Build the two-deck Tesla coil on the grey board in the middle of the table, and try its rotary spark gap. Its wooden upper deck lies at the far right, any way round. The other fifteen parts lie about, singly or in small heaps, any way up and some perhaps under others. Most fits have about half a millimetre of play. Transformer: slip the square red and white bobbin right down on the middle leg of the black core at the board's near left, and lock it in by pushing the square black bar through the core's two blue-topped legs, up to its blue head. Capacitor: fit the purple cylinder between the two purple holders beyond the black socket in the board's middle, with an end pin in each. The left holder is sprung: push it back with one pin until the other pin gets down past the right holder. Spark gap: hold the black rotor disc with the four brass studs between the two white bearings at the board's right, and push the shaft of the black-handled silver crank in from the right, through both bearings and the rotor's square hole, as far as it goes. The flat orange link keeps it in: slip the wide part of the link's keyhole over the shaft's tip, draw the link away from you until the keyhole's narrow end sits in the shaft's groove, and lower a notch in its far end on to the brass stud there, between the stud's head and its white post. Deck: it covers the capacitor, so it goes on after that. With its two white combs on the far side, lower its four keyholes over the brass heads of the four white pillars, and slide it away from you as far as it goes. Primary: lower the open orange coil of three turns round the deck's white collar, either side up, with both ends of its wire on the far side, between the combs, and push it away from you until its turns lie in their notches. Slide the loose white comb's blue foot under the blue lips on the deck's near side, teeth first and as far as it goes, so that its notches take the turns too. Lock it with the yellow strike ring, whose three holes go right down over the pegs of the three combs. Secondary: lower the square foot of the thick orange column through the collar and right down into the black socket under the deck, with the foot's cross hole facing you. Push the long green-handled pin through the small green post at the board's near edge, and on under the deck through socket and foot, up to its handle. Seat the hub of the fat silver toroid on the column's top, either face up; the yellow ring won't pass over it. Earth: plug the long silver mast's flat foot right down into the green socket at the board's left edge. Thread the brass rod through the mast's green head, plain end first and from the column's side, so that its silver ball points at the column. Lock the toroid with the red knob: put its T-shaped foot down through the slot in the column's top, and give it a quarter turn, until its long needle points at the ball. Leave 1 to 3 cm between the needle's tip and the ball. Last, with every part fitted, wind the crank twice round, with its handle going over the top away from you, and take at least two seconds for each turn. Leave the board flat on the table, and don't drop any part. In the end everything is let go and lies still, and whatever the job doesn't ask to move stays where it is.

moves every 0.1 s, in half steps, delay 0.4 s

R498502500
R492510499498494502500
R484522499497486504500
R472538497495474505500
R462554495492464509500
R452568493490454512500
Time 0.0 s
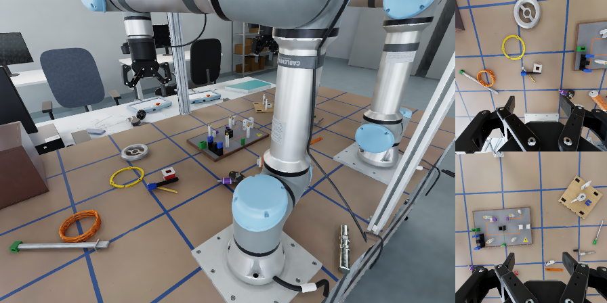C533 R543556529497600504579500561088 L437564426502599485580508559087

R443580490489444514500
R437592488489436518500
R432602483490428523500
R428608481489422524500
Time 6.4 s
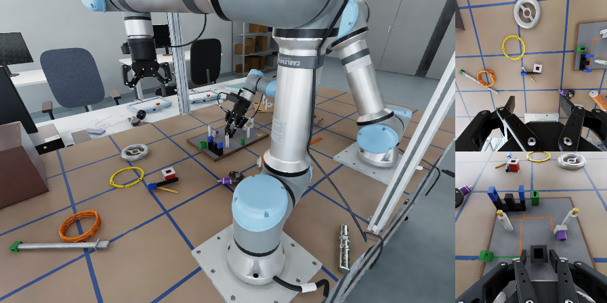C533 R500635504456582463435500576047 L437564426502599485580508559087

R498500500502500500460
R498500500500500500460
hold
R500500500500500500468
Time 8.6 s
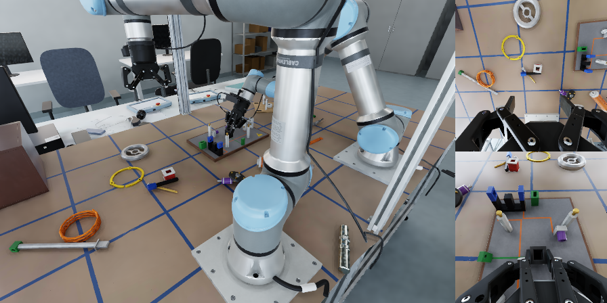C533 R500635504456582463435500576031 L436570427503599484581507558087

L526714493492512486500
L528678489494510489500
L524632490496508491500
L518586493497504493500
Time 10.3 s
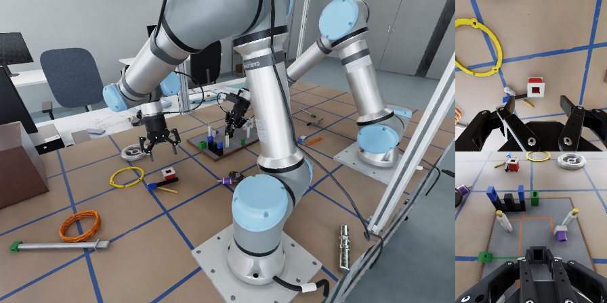C533 R500635504456582463435500576031 L438625428513596477586500550087

L506536491500500500486
L506538491
L506540489
L504540489
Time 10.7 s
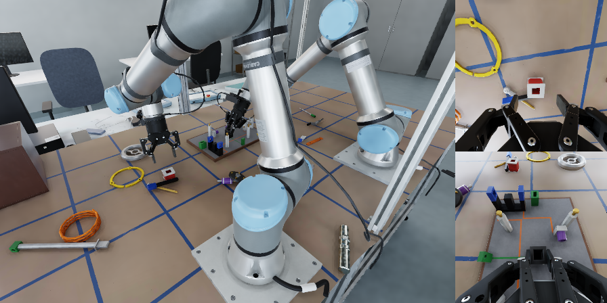C533 R500635504456582463435500576031 L438628427513597477587500550062

L504538491
L504534491
L503532492
L501526492
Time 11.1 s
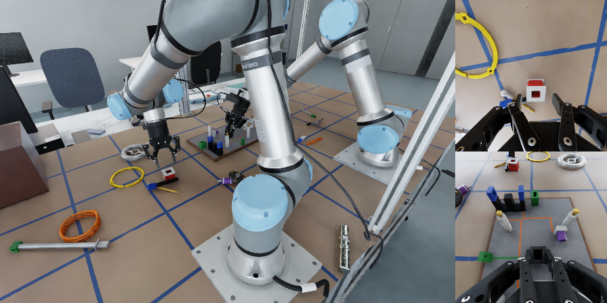C533 R500635504456582463435500576031 L439632427513597477587500549062

L501524492
L501522494
L501520494
L501518494
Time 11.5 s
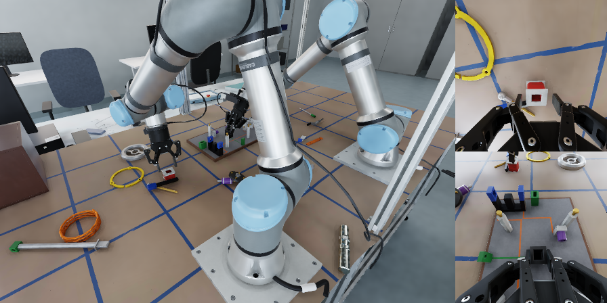C533 R500635504456582463435500576031 L440636426513597477587500550062

L501518494
L501516494
L501514494
L501514494
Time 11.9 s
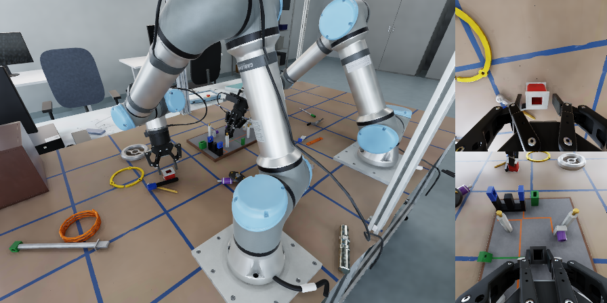C533 R500635504456582463435500576031 L440639425513597477587500550062

L501512496
L501512496
L501508496
L499508496
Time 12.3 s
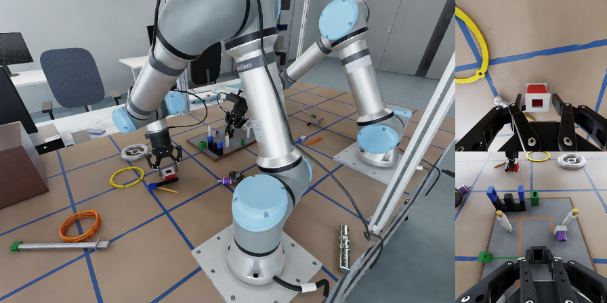C533 R500635504456582463435500576031 L440641425513597477587500550062

L499508496
L499508496
L499508496
L501508496
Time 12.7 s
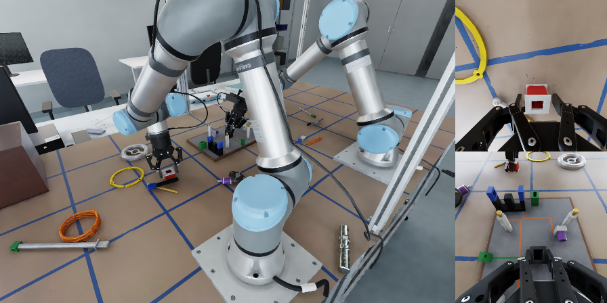C533 R500635504456582463435500576031 L440642424513597477587500550062

L501508496
L501508496
L501508496
L499508496
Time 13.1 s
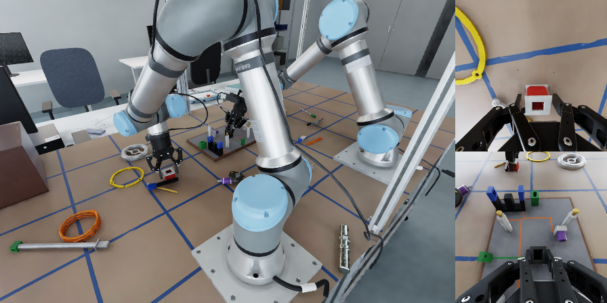C533 R500635504456582463435500576031 L440643424513597477587500550062

L498508498
L498506498
L498504498
hold
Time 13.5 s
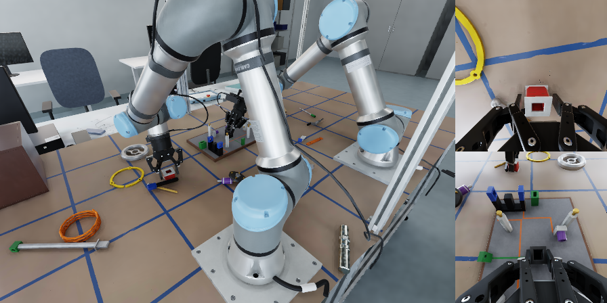C533 R500635504456582463435500576031 L441644424513597477587500550062

hold
hold
hold
hold
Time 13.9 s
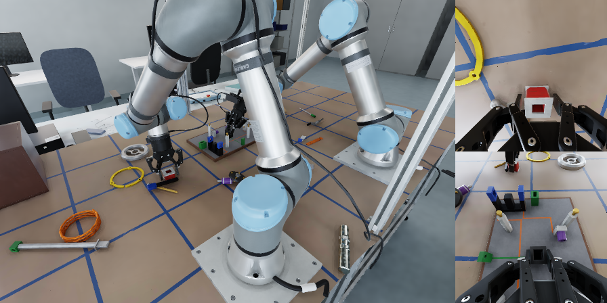C533 R500635504456582463435500576031 L440644423513597477587500550062

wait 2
L500500500500500500460
L500500500500500500460
L500500500500500500460
hold
L500500500500500500460
L502498500500500500460
L502498500500500500460
